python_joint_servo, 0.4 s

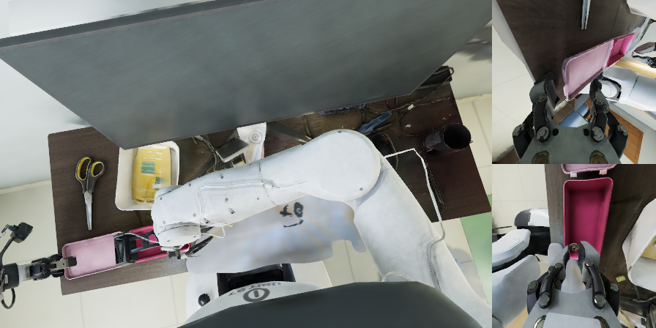R joints 2 -102 -26 -81 8 -1 47, 218 199 77, -19 34 -92, 98 5 -18, 16. L joints -91 20 114 -59 -32 -43 -78, 219 477 34, 3 -71 -70, 3 -70 71, 60. Camera 218 -3 902, 19 -4 -98, -20 -98 0
right.servo_j([0.036, -1.777, -0.462, -1.422, 0.146, -0.017, 0.819])
right.gripper.move(0.016)
left.servo_j([-1.592, 0.349, 1.998, -1.031, -0.561, -0.757, -1.359])
left.gripper.move(0.060)

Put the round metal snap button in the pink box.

right.servo_j([0.039, -1.810, -0.478, -1.396, 0.161, -0.015, 0.809])
right.gripper.move(0.001)
